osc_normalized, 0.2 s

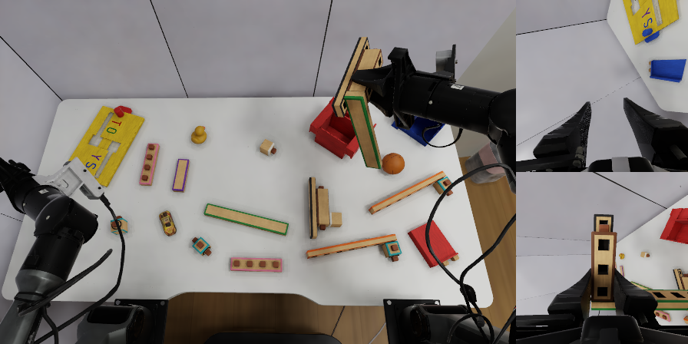R 375 -155 391, 59 71 -40, -16 -38 -91, 31. L 238 476 296, 45 79 -43, -38 -27 -88, 55. Camera 12 8 854, 40 3 -92, 0 -100 -4

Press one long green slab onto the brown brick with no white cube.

[0.000, 0.000, 0.000, 0.000, 0.000, 0.000, 1.00, -0.008, 0.020, 0.010, 0.099, 0.170, -0.009, -0.11]
